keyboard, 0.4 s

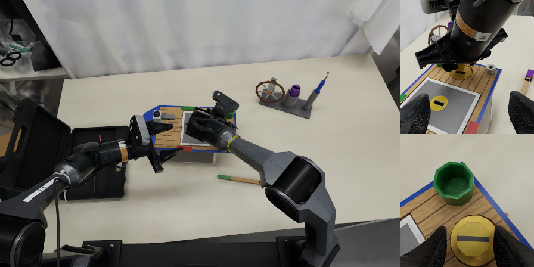R 64 714 390, 33 83 46, 78 4 -63, 41. L -85 636 300, 85 34 39, 40 5 -92, 71. Camera 866, -1 90 45, 100 1 0

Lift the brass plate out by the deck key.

R> r1
